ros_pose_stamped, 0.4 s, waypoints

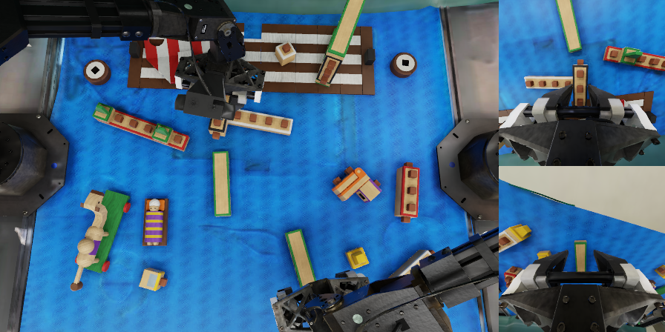R -232 -105 45, 0 0 -100, -27 96 0, 59. L 114 63 45, -25 5 -97, 18 98 0, 31. Camera -138 9 678, 20 0 -98, 1 -100 0
right_pose: {position: {x: -0.2316, y: -0.1053, z: 0.0453}, orientation: {x: -0.136, y: 0.991, z: 0.001, w: 0.001}}
right_gripper: {position: 0.0585}
left_pose: {position: {x: 0.1141, y: 0.0631, z: 0.0452}, orientation: {x: -0.088, y: -0.988, z: -0.012, w: 0.130}}
left_gripper: {position: 0.0309}

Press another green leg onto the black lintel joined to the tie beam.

right_pose: {position: {x: -0.2313, y: -0.1066, z: 0.0167}, orientation: {x: -0.136, y: 0.991, z: 0.000, w: 0.001}}
right_gripper: {position: 0.0592}
left_pose: {position: {x: 0.1141, y: 0.0633, z: 0.0453}, orientation: {x: -0.088, y: -0.988, z: -0.012, w: 0.130}}
left_gripper: {position: 0.0000}
